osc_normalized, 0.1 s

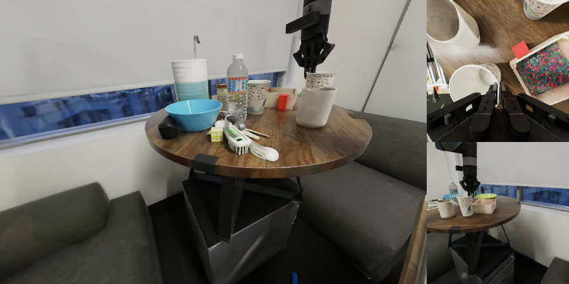R 542 -136 131, -14 2 -99, 98 -16 -14, 5. Camera 276 481 178, 73 -50 -47, -59 -81 -5

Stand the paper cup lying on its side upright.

[0.000, 0.000, 0.000, 0.000, 0.000, 0.000, 1.00]
